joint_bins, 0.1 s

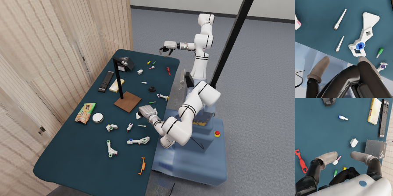R joints -2 -53 2 -105 -99 89 -4, 283 -375 238, 48 30 -82, 84 8 53, 26, tips 14 95 119, 4 121 150, -8 77 94, -25 82 78, -43 76 77. L joints -30 -60 6 -107 106 63 32, 283 198 142, -8 -34 -94, 58 -78 23, 51, tips 23 88 127, 44 131 144, 34 76 79, 51 74 70, 61 81 51. Camera 133 785 1053, 15 -63 -76, -97 -24 0

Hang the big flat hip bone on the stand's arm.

128 128 128 128 128 128 128 85 128 128 128 128 128 128 128 128 128 128 128 128 128 128 128 115 124 126 130 126 116 130 95 127 129 127 128 126 128 128 128 128 128 128 128 128 128 128
